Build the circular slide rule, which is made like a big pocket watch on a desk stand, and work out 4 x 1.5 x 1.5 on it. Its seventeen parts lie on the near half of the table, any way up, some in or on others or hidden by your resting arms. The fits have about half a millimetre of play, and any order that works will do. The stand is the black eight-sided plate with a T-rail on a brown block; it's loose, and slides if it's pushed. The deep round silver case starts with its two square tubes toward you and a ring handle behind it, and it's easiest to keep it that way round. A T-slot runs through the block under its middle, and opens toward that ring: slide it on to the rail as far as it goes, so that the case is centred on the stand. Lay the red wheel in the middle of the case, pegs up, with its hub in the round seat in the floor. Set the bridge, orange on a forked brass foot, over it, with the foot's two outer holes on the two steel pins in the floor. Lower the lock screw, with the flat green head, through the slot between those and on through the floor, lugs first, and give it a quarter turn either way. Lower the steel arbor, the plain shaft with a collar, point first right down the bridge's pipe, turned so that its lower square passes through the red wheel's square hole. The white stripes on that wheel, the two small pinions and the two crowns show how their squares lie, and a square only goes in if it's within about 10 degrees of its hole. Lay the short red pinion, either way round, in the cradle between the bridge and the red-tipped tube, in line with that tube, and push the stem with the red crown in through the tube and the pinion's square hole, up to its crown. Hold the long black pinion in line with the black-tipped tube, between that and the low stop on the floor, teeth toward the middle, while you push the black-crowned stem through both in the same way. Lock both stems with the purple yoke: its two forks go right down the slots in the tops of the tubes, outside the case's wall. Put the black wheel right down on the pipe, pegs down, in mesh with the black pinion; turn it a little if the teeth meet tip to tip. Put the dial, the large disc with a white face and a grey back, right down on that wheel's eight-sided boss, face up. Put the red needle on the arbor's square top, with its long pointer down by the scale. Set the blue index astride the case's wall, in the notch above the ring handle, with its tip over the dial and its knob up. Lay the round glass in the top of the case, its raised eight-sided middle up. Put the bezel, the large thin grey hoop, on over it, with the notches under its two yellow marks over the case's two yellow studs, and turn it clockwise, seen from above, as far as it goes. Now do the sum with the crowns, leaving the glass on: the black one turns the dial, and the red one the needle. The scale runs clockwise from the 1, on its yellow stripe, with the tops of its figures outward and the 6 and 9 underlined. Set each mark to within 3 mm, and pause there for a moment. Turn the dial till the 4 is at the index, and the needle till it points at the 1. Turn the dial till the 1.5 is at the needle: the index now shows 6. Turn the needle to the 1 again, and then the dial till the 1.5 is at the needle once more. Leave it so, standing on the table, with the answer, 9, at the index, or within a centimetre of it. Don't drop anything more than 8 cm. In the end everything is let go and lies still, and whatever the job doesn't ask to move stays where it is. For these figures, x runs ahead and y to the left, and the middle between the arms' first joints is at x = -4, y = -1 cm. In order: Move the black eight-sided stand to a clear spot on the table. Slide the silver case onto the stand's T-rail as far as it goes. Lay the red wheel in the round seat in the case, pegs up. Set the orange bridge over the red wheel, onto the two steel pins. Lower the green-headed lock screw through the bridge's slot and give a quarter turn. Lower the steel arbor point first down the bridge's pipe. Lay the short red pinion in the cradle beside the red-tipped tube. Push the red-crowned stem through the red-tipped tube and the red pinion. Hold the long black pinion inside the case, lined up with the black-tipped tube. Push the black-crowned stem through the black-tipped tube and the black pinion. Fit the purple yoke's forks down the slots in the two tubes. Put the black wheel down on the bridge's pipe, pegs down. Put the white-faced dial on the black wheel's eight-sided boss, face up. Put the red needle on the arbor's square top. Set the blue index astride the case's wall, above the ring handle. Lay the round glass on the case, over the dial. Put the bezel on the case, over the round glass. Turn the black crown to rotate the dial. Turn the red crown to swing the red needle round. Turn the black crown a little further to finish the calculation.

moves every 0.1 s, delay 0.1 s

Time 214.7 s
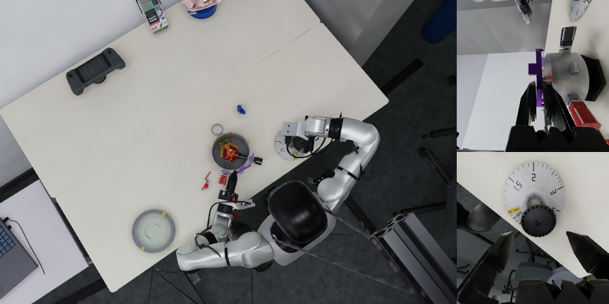C579 R563844331501600501516499599081e593780318 L500832300525498597495600504009e468801234

L503508499
L503507499
L504505499
L504506499
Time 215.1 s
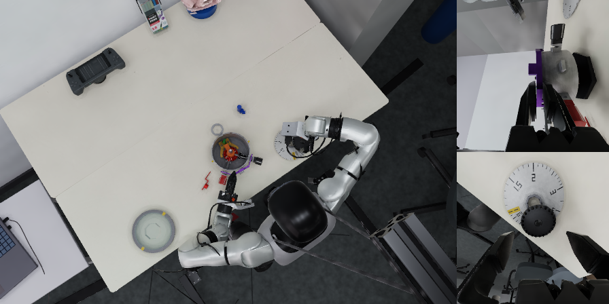C579 R562844331501600501516499599081e593780318 L499835300525497597492600505009e469804236

Re498494500 L504506499
Re498494500 L503506498
R502502498 L504504498
R504503498 L504502498
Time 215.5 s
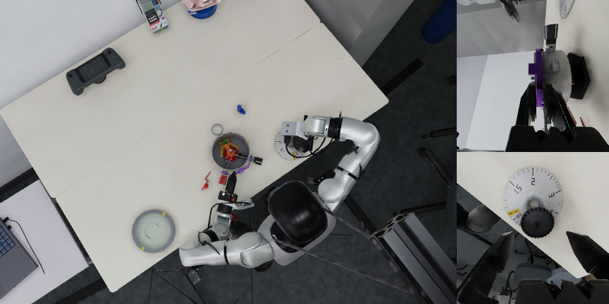C579 R562844331501600500516499599081e593779318 L499838300525497597492600505009e470806236

L504499499
R499499502 L504498499
R499499501 L504498499
L504498499
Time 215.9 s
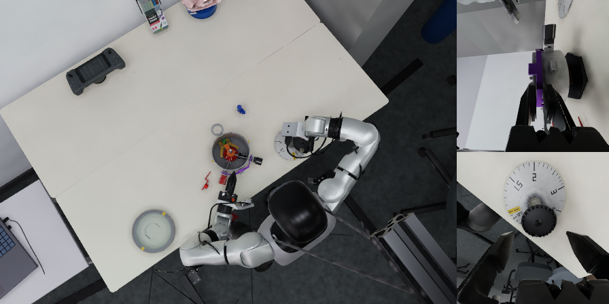C579 R563844331501600501516499599081e593779318 L499838300525497597492600505009e470806237

L504498499
L503498499
L503498499
hold
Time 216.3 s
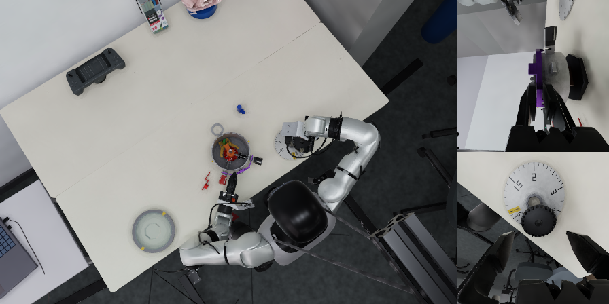C579 R563844331501600501516499599081e593779318 L500838300526496597493600506009e470806237

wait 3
L499501500499500498492
L499503501498500497492
L498503501498500497492
L497502502
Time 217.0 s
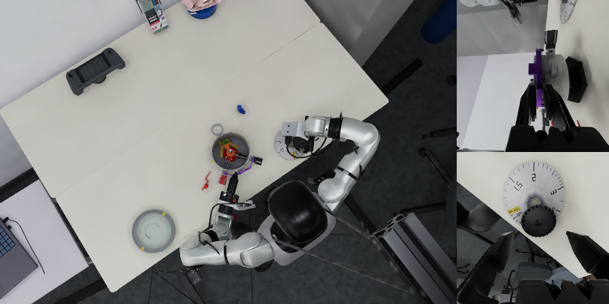C579 R562844331501600501516499599081e593779318 L501839300526497596496600505009e470806237

L498502502
L498503502
L498504502
L498505501
